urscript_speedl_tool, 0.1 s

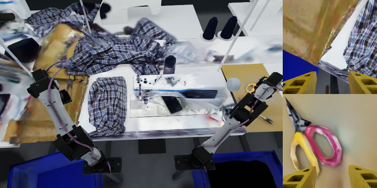R 749 902 584, 51 78 36, 28 24 -93, 39. L -413 716 419, -18 95 27, 85 0 53, 40. Camera 976, -2 84 55, 100 2 0

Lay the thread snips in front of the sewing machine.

speedl(in_tool([-0.022, 0.088, -0.023, -0.23, -0.23, 0.59]), a=5) # right
rq_move(152) # right
speedl(in_tool([0.000, 0.000, 0.000, 0.00, 0.00, 0.00]), a=5) # left
rq_move(149) # left
